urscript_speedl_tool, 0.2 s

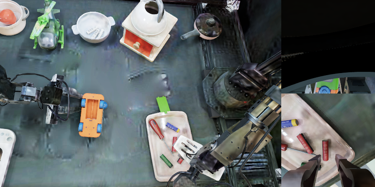R 265 669 43, 0 100 0, 80 0 -60, 27. L -71 699 214, 91 41 2, 5 -16 99, 22. Camera 713, 16 92 35, 99 -17 0

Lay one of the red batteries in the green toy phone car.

speedl(in_tool([-0.020, -0.009, 0.044, 0.00, 0.00, 0.00]), a=5) # right
rq_move(139) # right
speedl(in_tool([0.000, 0.000, 0.000, 0.00, 0.00, 0.00]), a=5) # left
rq_move(255) # left
